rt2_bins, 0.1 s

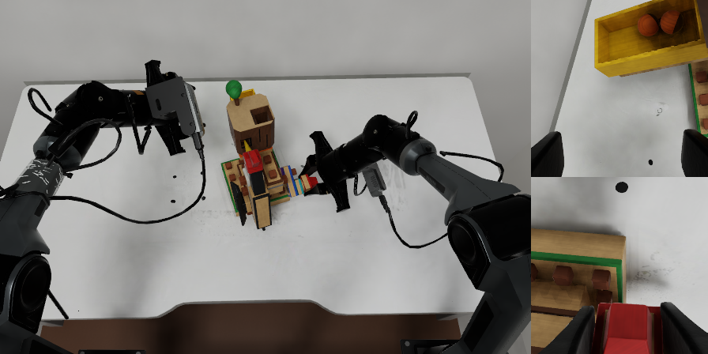R 350 -84 95, 1 52 -85, -95 -26 -17, 32. L 447 137 238, 50 -51 -70, -87 -24 -44, 65. Camera -1 4 850, 44 0 -90, -2 -100 -1

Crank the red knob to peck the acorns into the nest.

0 128 128 133 128 128 128 255 128 128 128 128 128 128 89
